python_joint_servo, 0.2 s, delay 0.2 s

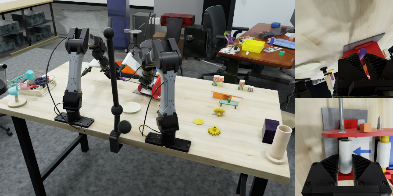R joints 37 95 60 -16 11 -51, 373 -9 83, 60 22 -77, 80 -17 58, 26. L joints 10 116 89 -59 40 -64, 413 198 74, 16 -63 -76, 93 -17 34, 14. Camera -879 -484 740, 81 31 -49, 36 -93 0
right.servo_j([0.649, 1.661, 1.052, -0.286, 0.190, -0.893])
right.gripper.move(0.026)
left.servo_j([0.168, 2.024, 1.552, -1.029, 0.705, -1.118])
left.gripper.move(0.014)

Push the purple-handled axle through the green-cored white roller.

right.servo_j([0.642, 1.688, 1.049, -0.270, 0.184, -0.904])
right.gripper.move(0.024)
left.servo_j([0.148, 2.004, 1.534, -1.009, 0.701, -1.145])
left.gripper.move(0.000)
